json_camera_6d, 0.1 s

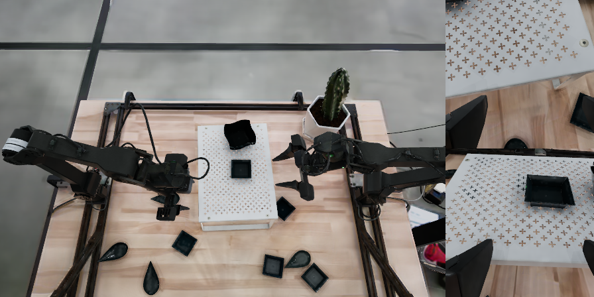R 164 70 910, -86 24 44, -6 -92 39, 72. L -100 135 884, 53 39 75, -12 91 -39, 72. Camera 1040, 0 -43 -90
{"right": {"position": [0.164, 0.070, 0.910], "rotation": [-0.499, -0.314, -0.808, -0.056, -0.918, 0.392], "gripper": 0.072}, "left": {"position": [-0.100, 0.135, 0.884], "rotation": [0.837, -0.114, -0.535, -0.124, 0.913, -0.388], "gripper": 0.072}}

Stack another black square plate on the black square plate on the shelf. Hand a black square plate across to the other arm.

{"right": {"position": [0.175, 0.077, 0.917], "rotation": [-0.510, -0.299, -0.806, -0.078, -0.917, 0.390], "gripper": 0.073}, "left": {"position": [-0.108, 0.146, 0.890], "rotation": [0.834, -0.102, -0.542, -0.144, 0.908, -0.394], "gripper": 0.072}}
